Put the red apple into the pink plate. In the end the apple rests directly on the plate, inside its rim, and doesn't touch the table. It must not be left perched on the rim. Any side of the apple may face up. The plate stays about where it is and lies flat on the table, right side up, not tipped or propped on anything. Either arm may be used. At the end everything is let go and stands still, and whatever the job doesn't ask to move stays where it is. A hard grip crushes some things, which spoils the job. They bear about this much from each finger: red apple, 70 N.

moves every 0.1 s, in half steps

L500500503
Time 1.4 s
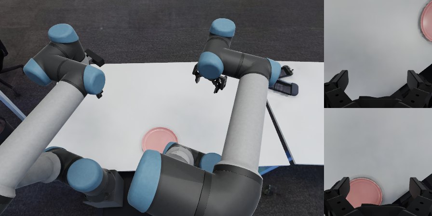C557 R549663378502600502578499437085 L424665372502600501577499436085

L496504508500504500500
L491508518500508500500
L485514528500514500500
L479520538500516500500
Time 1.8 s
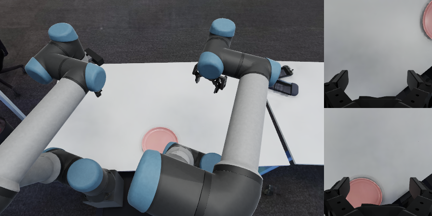C557 R549663378502600502578499437085 L423667376502600501573500432085

L472526544500520500500
L464530551498524501500
L456536557498528501500
L449542561500532503500
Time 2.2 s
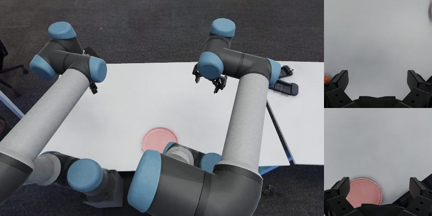C557 R549663378502600502578499437085 L417671384501600501564500423085

L440548563501532502500
L430554563501534502500
L422560562500536500500
L413566559498538501500
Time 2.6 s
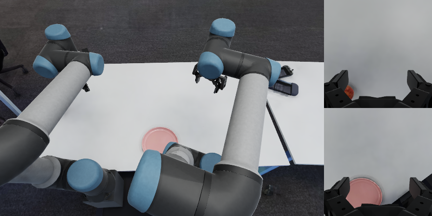C557 R549663378502600502578499437085 L403682397501600501543501410085

L407570554498538501500
L399576547498538501500
L394580538498538501500
L392582532498538501500
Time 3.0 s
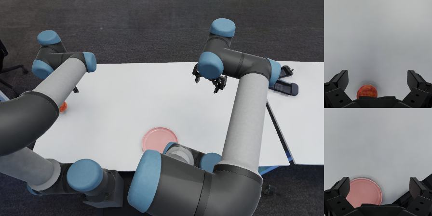C557 R549663378502600502578499437085 L385695405500600501521501402085

L390582524498536501500
L392582517500536500500
L394582507500534500500
L399580500500532500500
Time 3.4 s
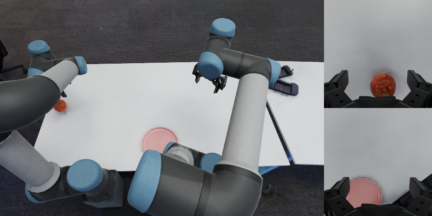C557 R549663378502600502578499437085 L366710408500600501498501400085

L405576495497530500500
L414570490497526500500
L425564487498524501500
L436556485500520500500
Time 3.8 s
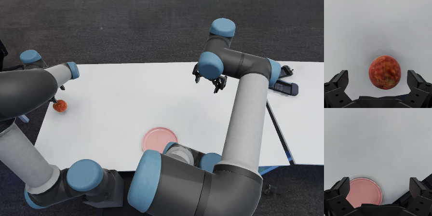C557 R549663378502600502578499437085 L352720407500600500484500401085

L449546485500516500500
L463536487497512500500
L477524491498508501500
L491514495
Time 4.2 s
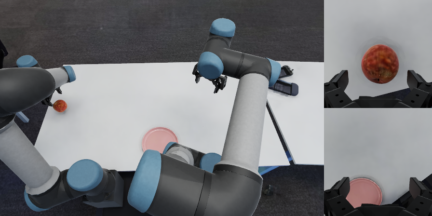C557 R549663378502600502578499437085 L344727405499600500475500403085

L497506497
L501504494
L501504494
L501504494
L500504497
L500504497
L500504497
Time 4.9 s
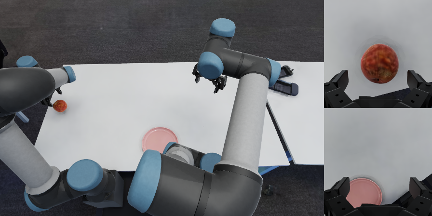C557 R549663378502600502578499437085 L344727405499600500475500403085

hold
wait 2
L499512498
L497522497
L497530497
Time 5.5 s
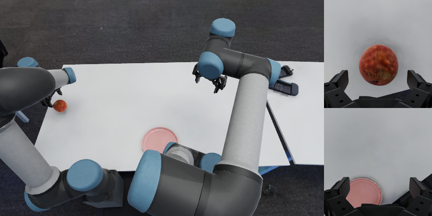C557 R549663378502600502578499437085 L344730405500600500475500403085

L499530496
L499532498
L499532498
L500532500
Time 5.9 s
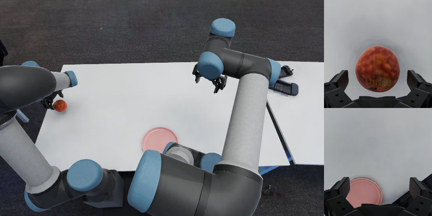C557 R549663378502600502578499437085 L344735404500600500475500403085

L500532500
L500532500
L500530500
L500530500
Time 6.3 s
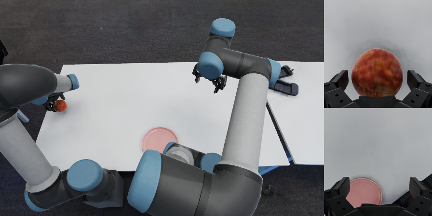C557 R549663378502600502578499437085 L344740404500600500475500403085

L501532502
L501526502
L500520500
L500510500
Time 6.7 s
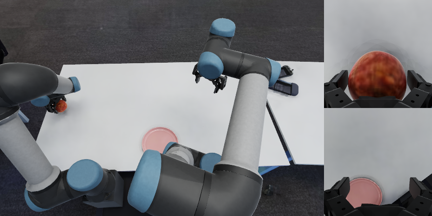C557 R549663378502600502578499437085 L344745404500600500475500403085

L500508500
L501504502500500500460
L501502502500500500460
L501500502500500500460
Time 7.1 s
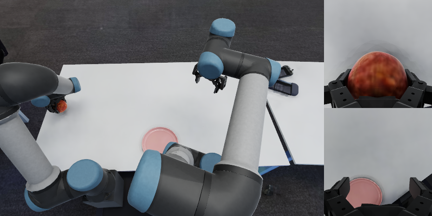C557 R549663378502600502578499437085 L344746404500600500475500403069

L501500502500500500460
L501500502500500500460
L501500502500500500460
L501500502500500500460
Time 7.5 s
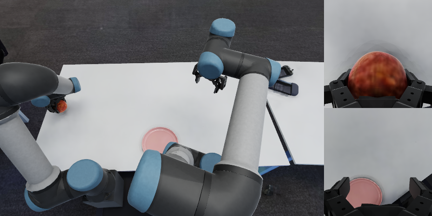C557 R549663378502600502578499437085 L344746404500600500475500403068

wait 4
L501484502
L503468500
L515436496
L525414492
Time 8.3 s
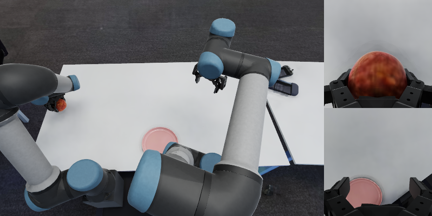C557 R549663378502600502578499437085 L345739403500600499475499403067

L539402488
L548408483
L554424481
L553434482
